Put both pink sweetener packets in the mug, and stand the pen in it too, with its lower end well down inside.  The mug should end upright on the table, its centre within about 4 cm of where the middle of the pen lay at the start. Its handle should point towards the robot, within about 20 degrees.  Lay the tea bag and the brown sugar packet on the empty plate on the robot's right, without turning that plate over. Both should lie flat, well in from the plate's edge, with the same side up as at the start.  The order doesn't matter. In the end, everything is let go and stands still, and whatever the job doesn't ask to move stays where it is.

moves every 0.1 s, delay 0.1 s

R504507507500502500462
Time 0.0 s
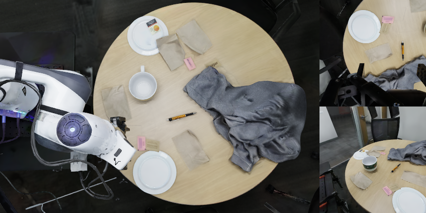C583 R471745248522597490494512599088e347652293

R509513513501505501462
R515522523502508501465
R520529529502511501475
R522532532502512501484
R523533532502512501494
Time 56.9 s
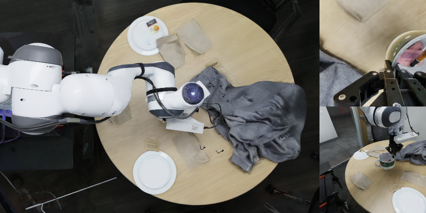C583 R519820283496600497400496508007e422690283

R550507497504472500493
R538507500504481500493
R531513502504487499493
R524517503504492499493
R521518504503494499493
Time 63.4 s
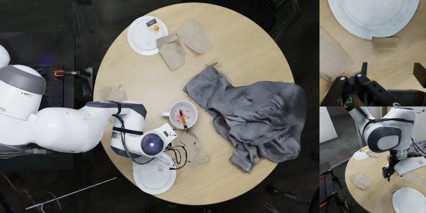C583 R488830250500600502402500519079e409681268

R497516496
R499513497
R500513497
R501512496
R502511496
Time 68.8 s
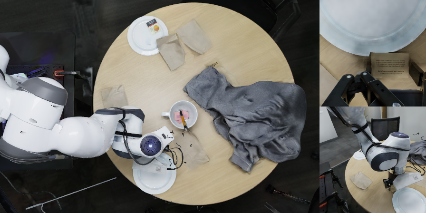C583 R487848249500600500402500520065e417693265

R499499500500500500480
R498500500500500501483
R498500500500500501483
R498500500500500501483
R498500501
R498500501
R498500501
R498500501
R498500500
R498497501508500499490
R498495502516500497490
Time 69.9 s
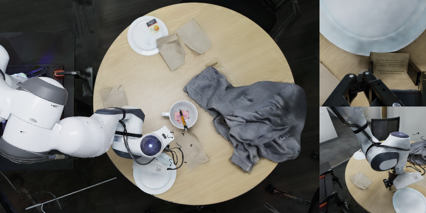C583 R487848249500600501402500520061e416693262

R499493503523499496490
R502492501527499494490
R506494502520499494490
R511497505513499494490
R514499512507499495490
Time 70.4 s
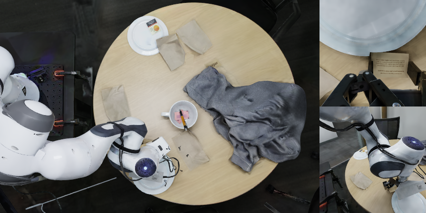C583 R484846248502597523402497521061e408694251

R516498518504499496490
R515487514503499497490
R513477507502499497490
R511466489497500498490
R509457474492500499490
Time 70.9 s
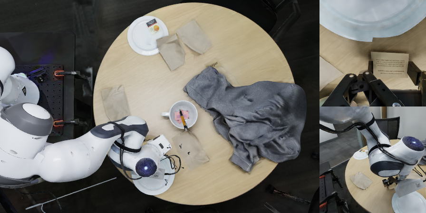C583 R487844253504597526402499519061e408694251

R508460461488500501490
R505467452486500502490
R505475450485500503490
R506490451486500502490
R507501456487499502490
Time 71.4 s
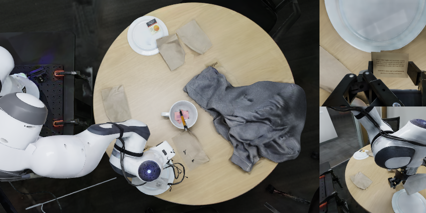C583 R488833238502599511402499520061e407688255

R507509462489499502490
R508511469491499501490
R509516478495500500490
R509518485497500499490
R509518490
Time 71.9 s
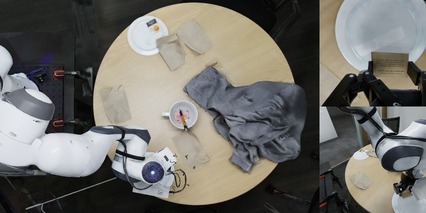C583 R488836229498600501402498520061e410690257

R510517491
R511515492
R511514492
R511513492498499497490
R510513492499499497490
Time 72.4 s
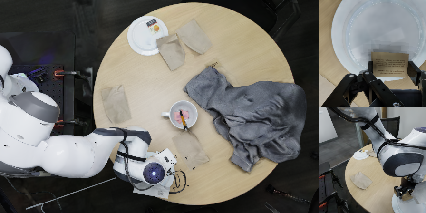C583 R488841228498600501402497520061e412693256

R510510493
R510508493
R510505494499500497490
R510504494498500497490
R510503494498499497490
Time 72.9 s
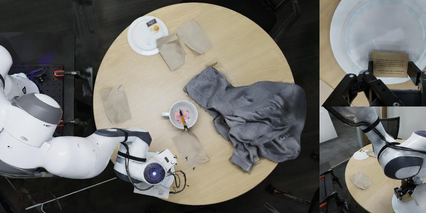C583 R488843228498600501402497520061e413695255

R509503494498499497490
R508503495
R505503497
R503502498
hold
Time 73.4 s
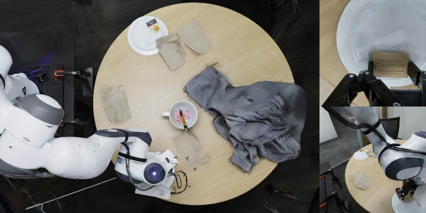C583 R490843226500600500402500519061e413696255

hold
hold
hold
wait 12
R499499501500500501514
R499499501500500501511
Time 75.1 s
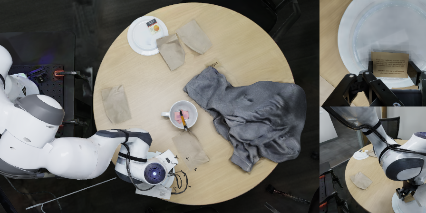C583 R491844226500600500402500519061e413696255

R499498501500500501511
R498498500
R498488500
R498478499
R498457503501504500500
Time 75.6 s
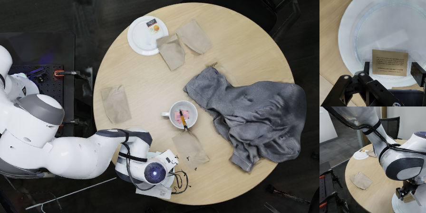C583 R491842226500600499402500519072e412694256

R497441508501507500500
R495445525502509500500
R492457541502510501500
R490471552503510501500
R489484545503508501500
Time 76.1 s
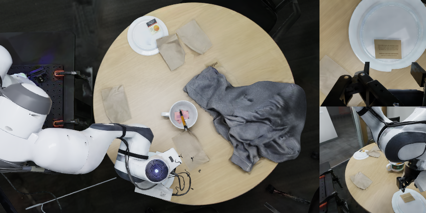C583 R492826231500600498404501528072e409685261

R490491545503508500507
R491494545503508500507
R493495549502509499505
R496495541502507498500
R497495542502507498500
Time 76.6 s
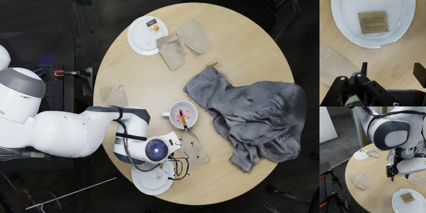C583 R491824247498600499407499537079e408680269

R496495543502507498500
R496496547501508498500
R497496539501506498500
R497496540501506498500
R496496540501507498500
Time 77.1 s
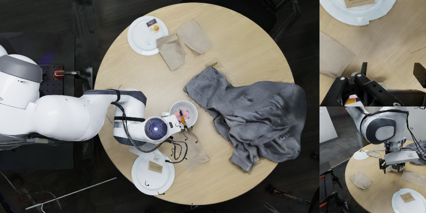C583 R490824263498600499410499543079e409677275

R496496544501508498500
R496496535501507498500
R497496537501507499500
R497496539501507499500
R497496544501508498500
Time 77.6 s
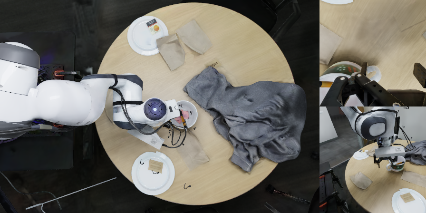C583 R490824277498600499414499551079e410675281

R497497536501506498500
R497497537501507498500
R497496538501507498500
R497496543501508498500
R497496535501507499500
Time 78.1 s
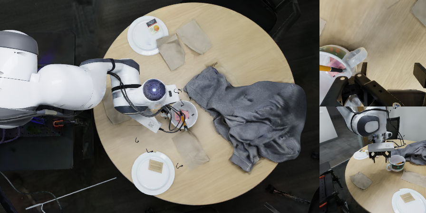C583 R489824293499600499418500557079e410675288

R497496537501507499500
R498497538502507499500
R497497543502508499500
R498497535501506499500
R498497537501507499500
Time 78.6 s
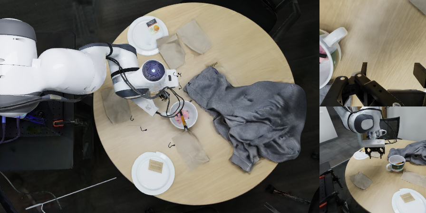C583 R489824308499600499423500563079e411674294

R498497539501507499500
R499497543501508499500
R500497535501506499500
R501497537501507499500
R503497538502507499500
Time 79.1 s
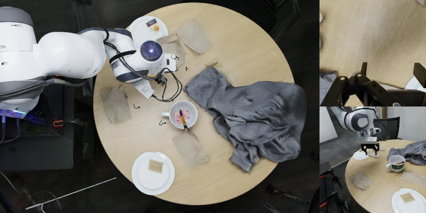C583 R487824322499600498428500569079e411674301

R503498543502508499500
R503498536502506499500
R503500538501507500500
R504501540501507500500
R504502545501508500500
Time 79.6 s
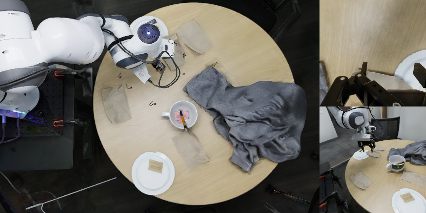C583 R487822337501600499433501574079e411674307

R504504537501506501500
R503505539501507502500
R504506540501507502500
R504506545501508502500
R504506537501506502500
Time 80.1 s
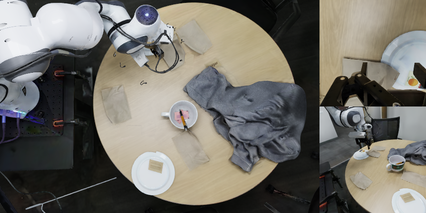C583 R487821352502600499439502580079e411676313

R503508539501507502500
R504509541501508502500
R504510546501509502500
R504509538500507502500
R503516538500507502500
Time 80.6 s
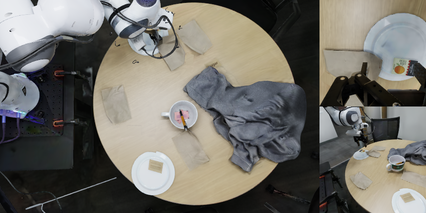C583 R486822367502600499446501584079e412679320

R504520536500507502500
R504524535501506502500
R504524532501506502500
R504520523501504502500
R505520515501503502500
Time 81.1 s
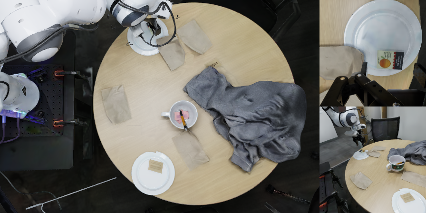C583 R486827378502600499452501588079e414684326

R505520510
R505521508
R504520507
R504519508
R504518508
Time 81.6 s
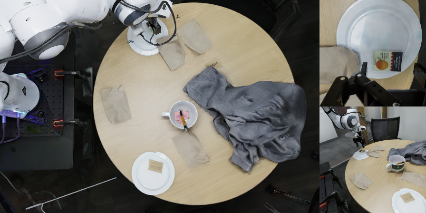C583 R486832379501600499453501588079e416688329

R504517509
R504517509
R504515508
R505512507
R505510506
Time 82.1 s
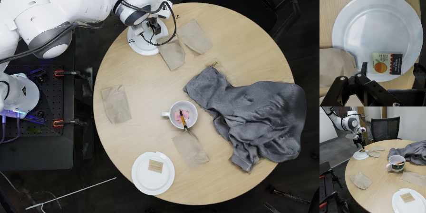C583 R486835381500600499453501588079e417690330

R505508505
R504507505
R504507505
R503507505
R502506504
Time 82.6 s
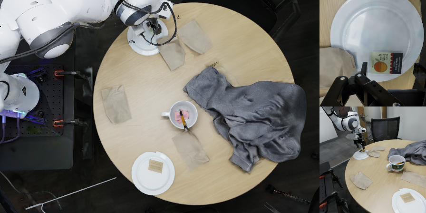C583 R487836381500600499454501589079e418691330

R501503502
hold
hold
R500498499
hold
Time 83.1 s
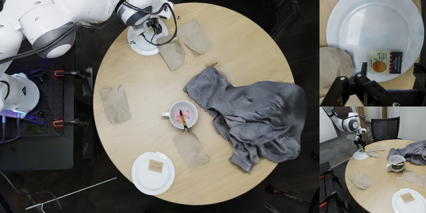C583 R487837382500600500454500589079e418693331

hold
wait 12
R499503499
R500507498500499500500
R500511498
R501515498500498500500
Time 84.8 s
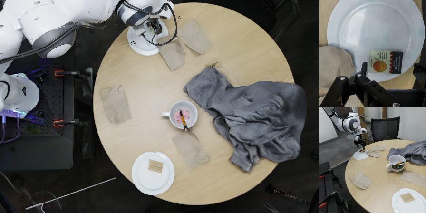C583 R487837382500600500453500588079e418693331

R501516499
R502517500
R503518502
R504516502
R504515503
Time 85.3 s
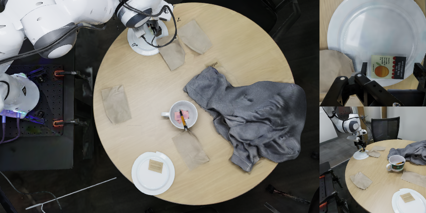C583 R486840380499600500452500588079e419694331

R505515503
R505514504
R506514504
R506512504
R507511504
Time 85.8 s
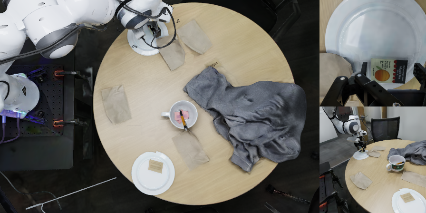C583 R486842380499600500452500588079e420695331

R507510505
R507509505
R507509505
R507509505
R506508504
R505507503
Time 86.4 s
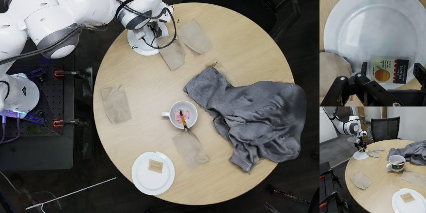C583 R487844381500600500452500588079e420696331

R503504502
hold
hold
R499497500
R499498499
